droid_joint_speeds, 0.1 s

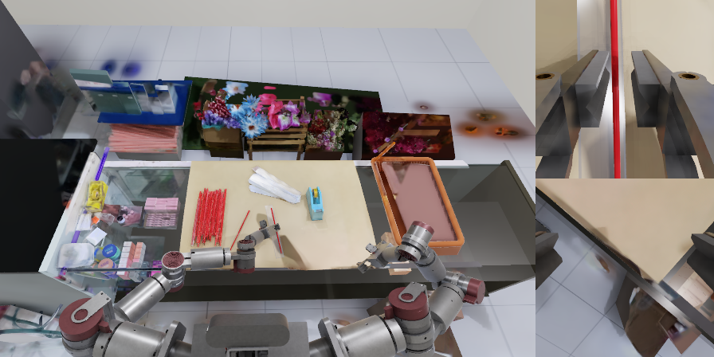R joints 135 -28 -88 -122 84 130 11, 316 -460 138, 30 2 -96, 64 -74 18, 82. L joints 21 110 0 -43 -36 53 -112, 501 -94 30, 53 -35 -77, 12 -87 48, 16. Camera -83 -20 1325, 55 -3 -83, -2 -100 2

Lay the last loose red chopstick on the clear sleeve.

[0.00, 0.00, 0.00, 0.00, 0.00, 0.00, 0.00, 0.01, -0.01, 0.00, -0.01, 0.00, 0.01, 0.01, -0.03, 0.80]
